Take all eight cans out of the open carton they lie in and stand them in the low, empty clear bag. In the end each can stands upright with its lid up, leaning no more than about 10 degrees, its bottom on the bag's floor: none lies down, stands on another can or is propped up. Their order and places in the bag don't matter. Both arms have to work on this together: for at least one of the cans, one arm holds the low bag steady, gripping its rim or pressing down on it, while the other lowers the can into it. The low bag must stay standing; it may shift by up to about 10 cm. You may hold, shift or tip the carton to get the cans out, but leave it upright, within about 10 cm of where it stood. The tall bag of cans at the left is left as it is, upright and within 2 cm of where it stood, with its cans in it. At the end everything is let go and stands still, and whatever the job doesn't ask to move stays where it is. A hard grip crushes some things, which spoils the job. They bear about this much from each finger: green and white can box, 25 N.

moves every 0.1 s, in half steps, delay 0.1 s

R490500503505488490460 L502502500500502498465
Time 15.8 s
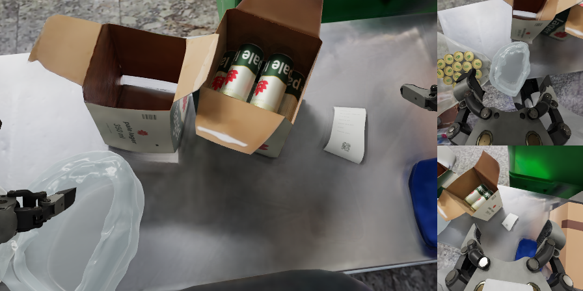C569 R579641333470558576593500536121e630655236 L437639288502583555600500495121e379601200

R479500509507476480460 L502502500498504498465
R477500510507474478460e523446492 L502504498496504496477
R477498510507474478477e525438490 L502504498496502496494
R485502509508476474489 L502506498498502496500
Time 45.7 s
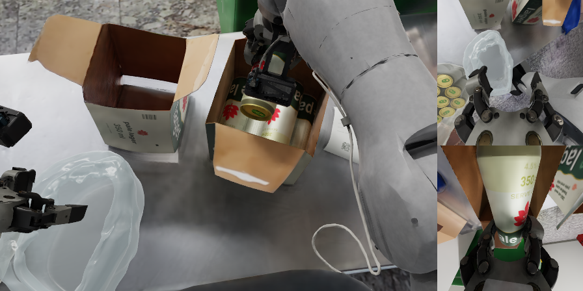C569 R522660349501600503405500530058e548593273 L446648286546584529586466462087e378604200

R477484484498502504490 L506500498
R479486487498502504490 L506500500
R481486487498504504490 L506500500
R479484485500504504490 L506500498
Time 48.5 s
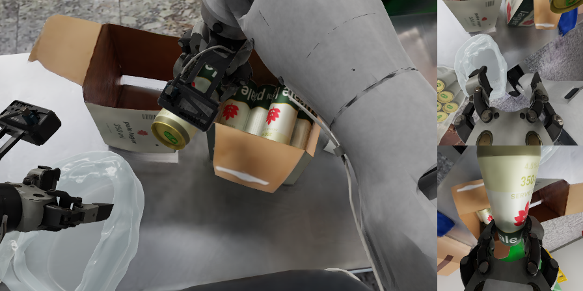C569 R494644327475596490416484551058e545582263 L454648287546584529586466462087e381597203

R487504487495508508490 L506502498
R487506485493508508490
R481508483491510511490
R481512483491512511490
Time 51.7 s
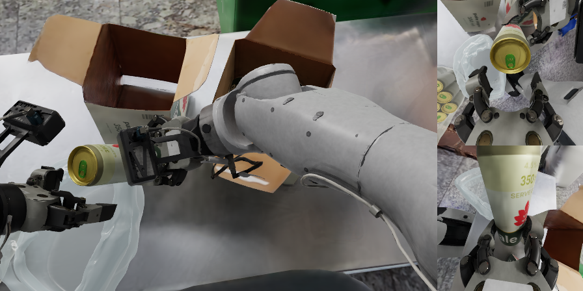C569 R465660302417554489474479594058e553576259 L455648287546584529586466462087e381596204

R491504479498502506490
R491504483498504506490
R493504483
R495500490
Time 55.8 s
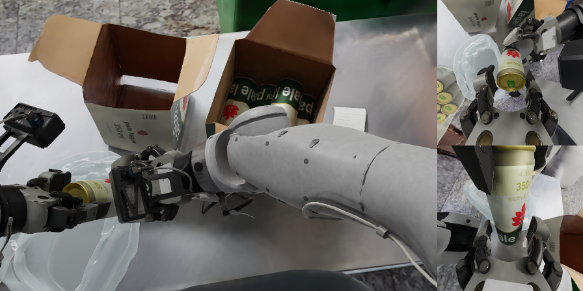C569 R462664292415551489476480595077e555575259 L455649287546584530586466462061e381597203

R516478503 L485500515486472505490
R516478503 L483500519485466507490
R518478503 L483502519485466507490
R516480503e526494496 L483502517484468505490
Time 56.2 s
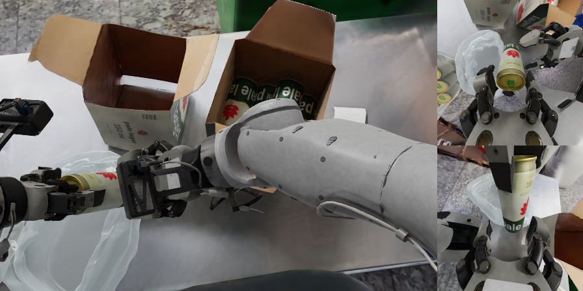C569 R465659292415551489476480595077e559573257 L451649290535589530594467487061e384591206

R514480503500498500500e526496498 L481502517484468505490
R506488498500492498493 L481502517485468507490
R502498498502486496493 L483502517485468507490
R496510498504480496495 L483502517483468507490
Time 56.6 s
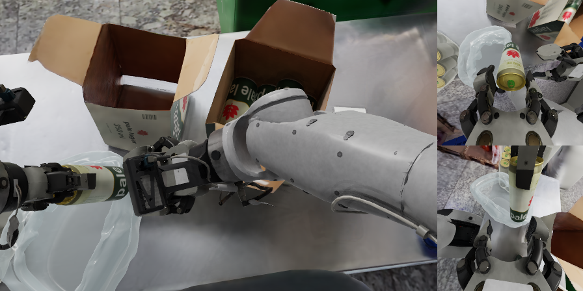C569 R468657292416553486472480594073e561573257 L448649293526593528595470510061e388586210

R490518495502476496500 L483504519483468507490
R486522493502476494500 L483504519486466505490
R486522495503474492500 L481502517486466505490e545458521
R486522493503474492500e488536535 L481502517483468507490e553450522
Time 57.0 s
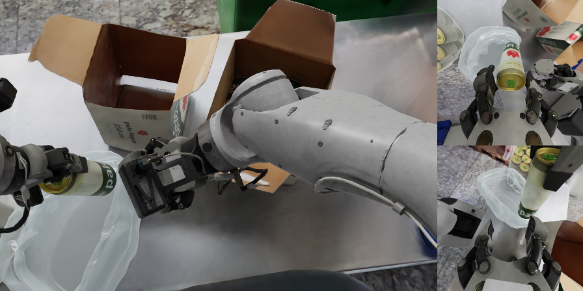C569 R467661291423557473455480587070e559577262 L444650296516596522590476537061e393580215

R486524495502474494500e488538535 L477500518483466509490
R486522493502474496500 L479502519483466507490
R486522495502474494500 L481504517483466507490e558464528
R484522493502474494500 L481504519485466507490e582450526
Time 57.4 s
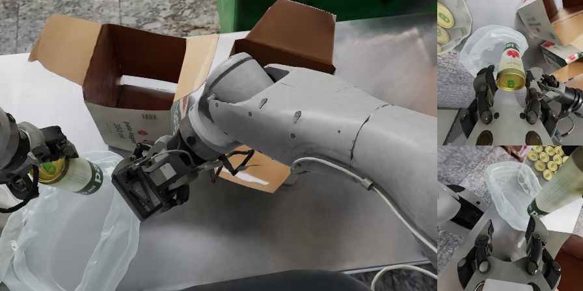C569 R465666290433562460437481576070e555584268 L441650299508599513579486560061e403573221

R484522495502476494500 L475500518485468509490
R488514495500486496500 L481500513492480505490
R488512495500486498500 L485502509492482505490e555480516
R492514493502482496500 L485504507488476505490e573478523
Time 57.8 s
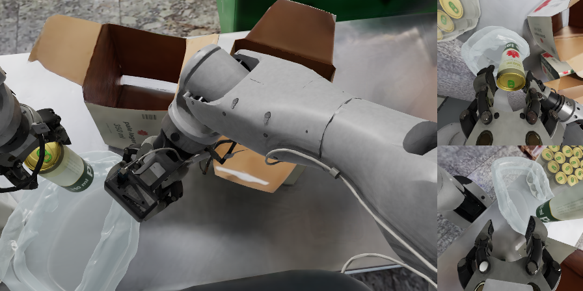C569 R464670289443566451425483564070e549591272 L438651302503600504565495576061e417566226

R488514493500484496500e466522504 L483500511492478505490
R488512493500484496500e464520500 L487500507496488504490
R492516495502484496500 L494502502e540490505
R492514495502486496500 Le546486501
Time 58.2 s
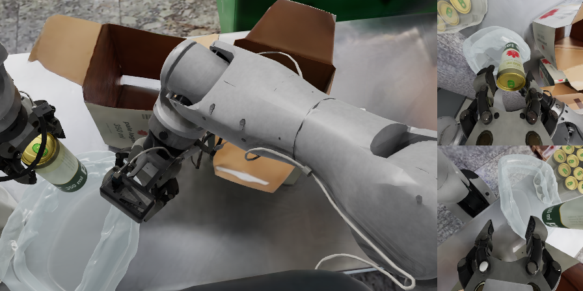C569 R463672288450568446418485556070e545595273 L436650304500600500558499581061e425563229

R492512495500488496500 L492498497
R492510495500490498500 L494498500
R492510495500490498500e474514496 Le536492500
R492508493500490498500e474514494 Le552490502
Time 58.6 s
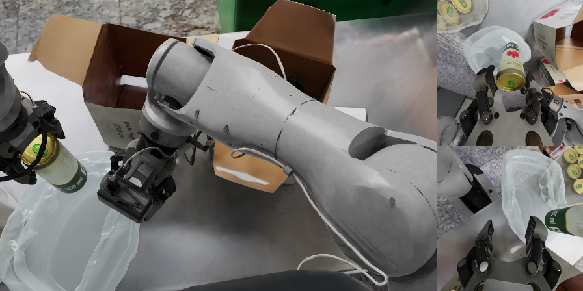C569 R462675288457570443414486549070e541600273 L436651304500600500558500582061e431562229

R494510496502490498500 L494498498
R494510496502490498500
R496508498500492498500 Le548494503
R494508498500492498500 Le558494504
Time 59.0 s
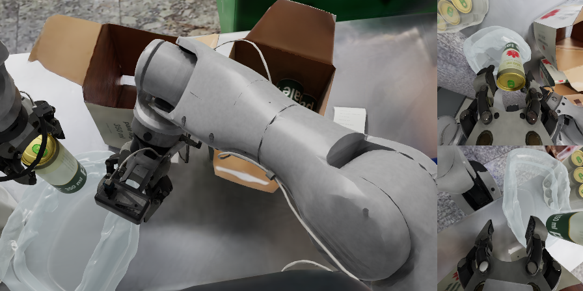C569 R461676287462571441410487542070e537603273 L436651304500600500558500582061e436561229

R496508498500492498500 L496498500
R494508496500490498500
R494510496502490496500 Le542500505
R494510496502490496500e488526503 Le548500505
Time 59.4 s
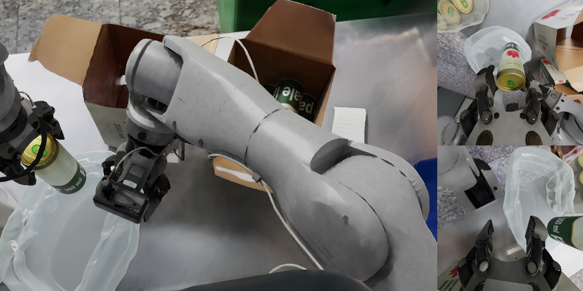C569 R461678287467572439408489537070e534607273 L436651304500600500558500582061e441560230

R494508496500492498500e494524506 L496498502
R492500495
R496500498
R498500496
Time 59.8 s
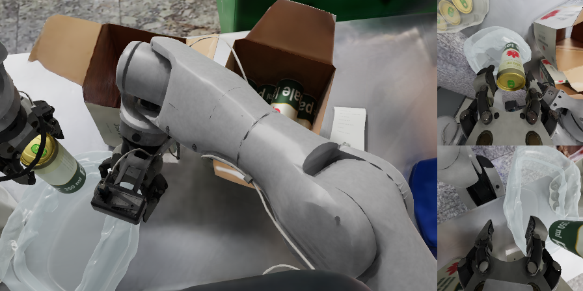C569 R460679287471573438406490533070e532610273 L435650304499600500557500582061e445560230

R498500496
hold
hold
hold
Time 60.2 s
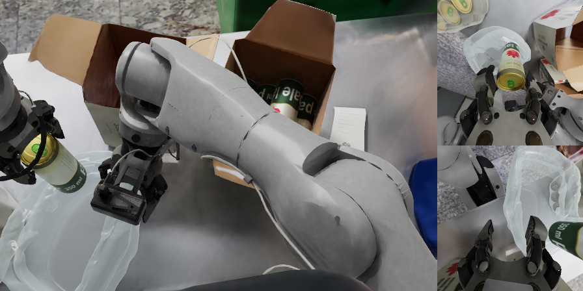C569 R460679287471573438406490533070e532610273 L436650304500600500558500582061e446560230

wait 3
R495512490
R488526477
R488532469
R488534469
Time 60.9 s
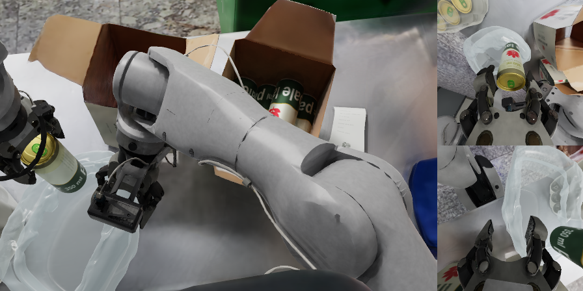C569 R458682284471573438406490533070e532610273 L436650304500600500558500582061e446560230

R490530473
R492526475
R495516484
R495514486
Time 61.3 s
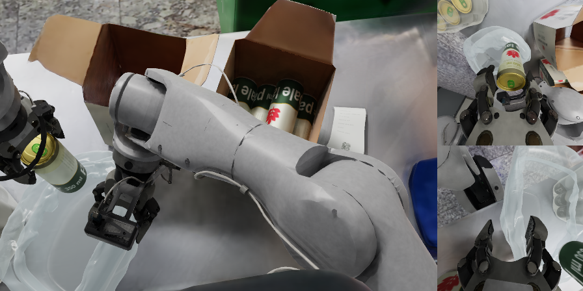C569 R456688279471573438406490533070e532611273 L436650304500600500558500582061e446560230

R495514488
R495512488
R503508492500500500460
R508504495500500500460
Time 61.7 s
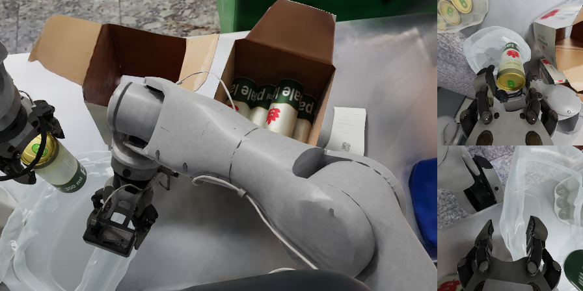C569 R455691277471573438406490533057e532611273 L436650304500600500558500582061e446560230

R514500497500500500460
R508500501500500502472
R508500499500500500484
R510500497500500500494
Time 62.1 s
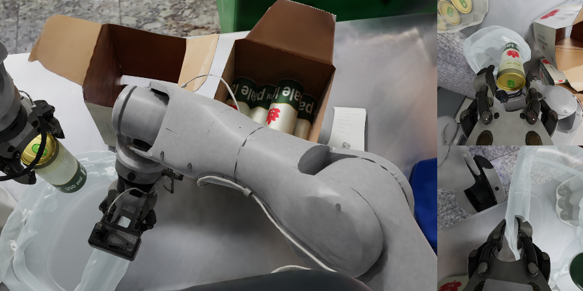C569 R457691276471573438406490532013e533610274 L436650304500600500558500582061e446560230

R508500499
R504500502
hold
hold
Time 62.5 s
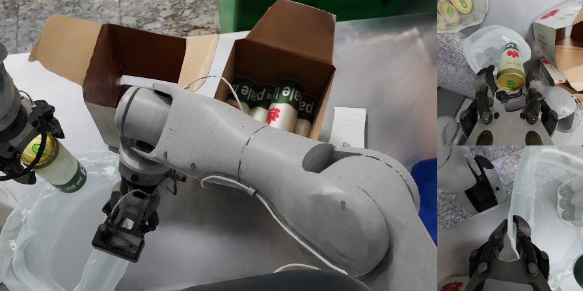C569 R458691276471573438406490532009e534609274 L436650304500600500558500582061e446560230

R510500503498500496491 L508500499
R518500503496500494491 L516500499
R512500505 L512500499
R512500503500502494500 L510500501e528502502
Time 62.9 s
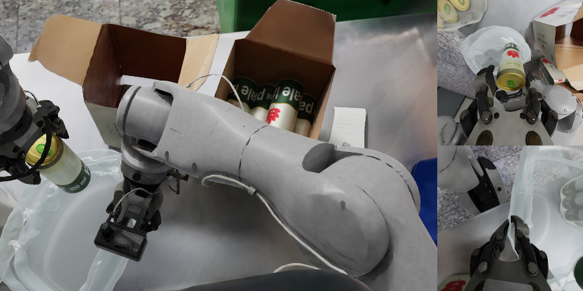C569 R460691276473572437406492532002e534609274 L437650304500600500558500582061e448560230

R514500503499502492500 L512500499e534502502
R514500503 L510500499
R512502505498500496498 L508498499
R514500503 L510498499
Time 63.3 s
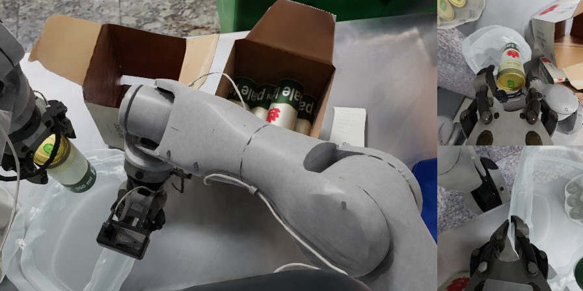C569 R462691276475573436406496533002e534609274 L440651304500600500558500582061e452561230

R512500503500500496498 L510498499
R510500503e494492496 L508500499e518502501
R510500503 L508500501e518502501
R510502501500500498498 L508500499
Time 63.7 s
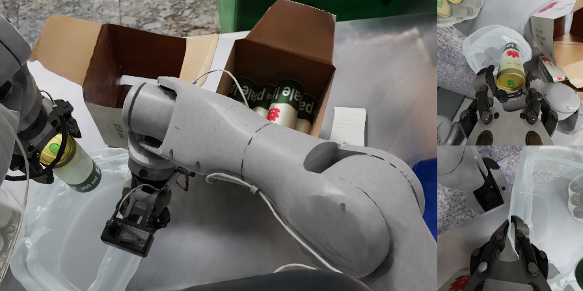C569 R465691276477573436406498533002e534608274 L442651304500600500558500582061e454561230

R510500499 L508498499
R512500501 L508498499
R510500503500500498498 L506500500
R508500503 L506500500
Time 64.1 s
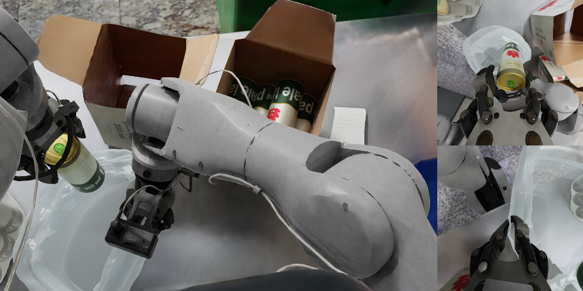C569 R466691276477573436405499533002e535607274 L444651304500600500558500582061e455561230

R510500503 L508500501
R512502503 L510500501
R512502505 L510498501
R510500503 L506498500
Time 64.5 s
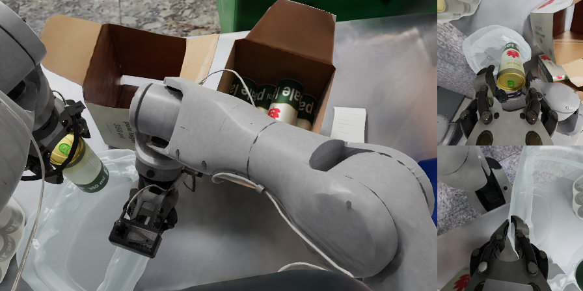C569 R468691276477573436405499532002e536606274 L445651304500600500558500582061e456561230

R506500502
R502500502
R502502502
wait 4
L500510500
L500520500
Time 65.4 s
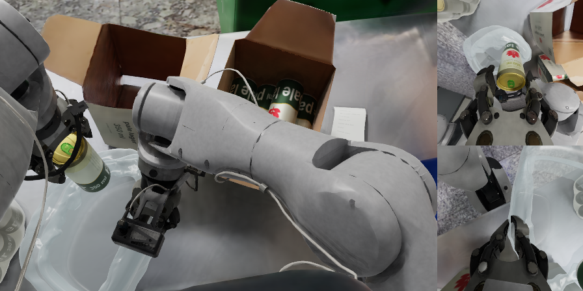C569 R469691276477573436405499533002e536606274 L446651304500600500557500582061e456561230

L502528496
L502530496
L500528498
L500528498
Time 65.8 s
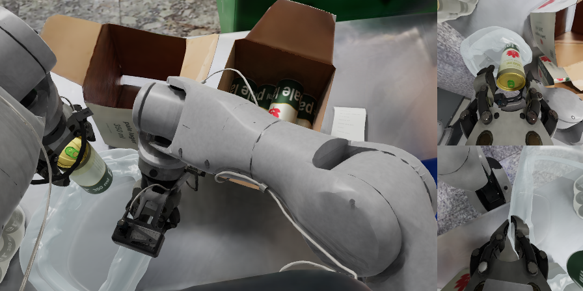C569 R469691276477573436405500533002e536606274 L446655304499600501557500582061e457562232

L500528498
L502528498
L500528498e485504509
L500530496e483504511
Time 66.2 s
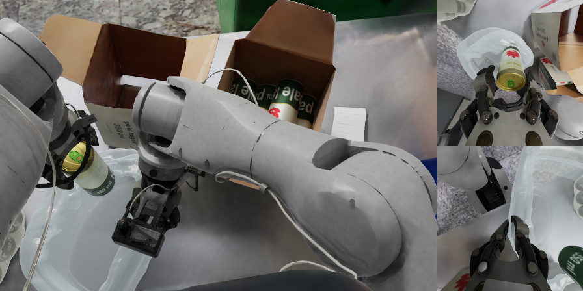C569 R469691276477573436405500533002e536606274 L446661305499600501558500582061e456563234

L502528496
L502528496
L500528498
L500528498
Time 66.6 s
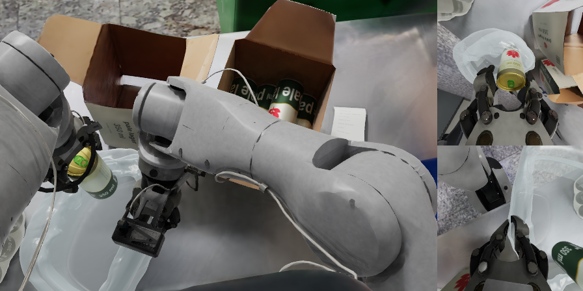C569 R469691276477573436405500533002e536606274 L446666304499600501557500582061e455564236

L500528498
L502530496
L502530496e485506513
L500528496e481506513
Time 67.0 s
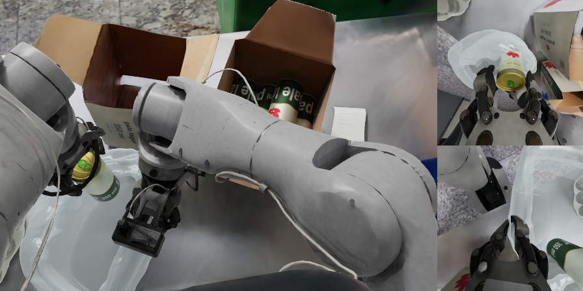C569 R469691276477573436405500533002e536606274 L446670305499600501557500582061e454565237

L500528496
L502528496
L502528498
L500528498
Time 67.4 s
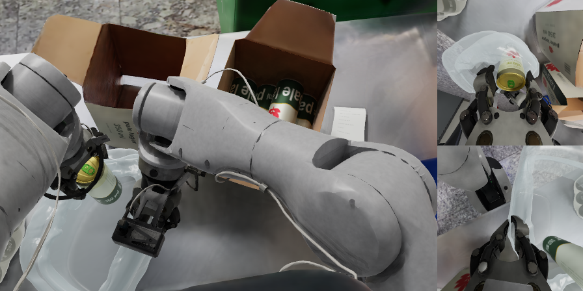C569 R469691276477573436405500533002e536606274 L446676305499600501557500582061e452566240

L500530496
L500530496
L500528496e483508513
L500528498e481508513
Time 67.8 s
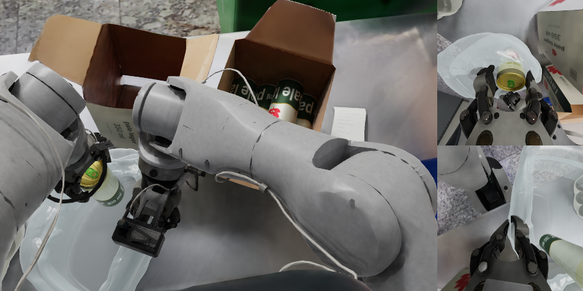C569 R469691276477573436405500533002e536606274 L446681305499600501558500582061e452568242

L502528496
L502528496
L502528496
L500528496
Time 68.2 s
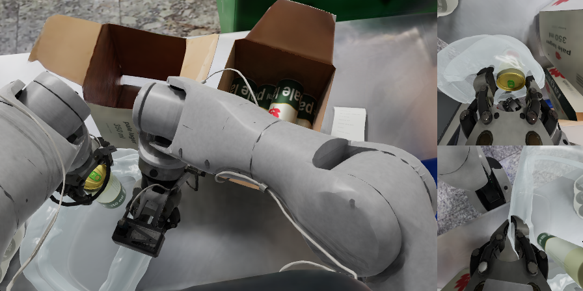C569 R469691276477573436405500533002e536606274 L446686305499600501557500582061e450570245

L500528496
L500530498
L500530498
L500528498
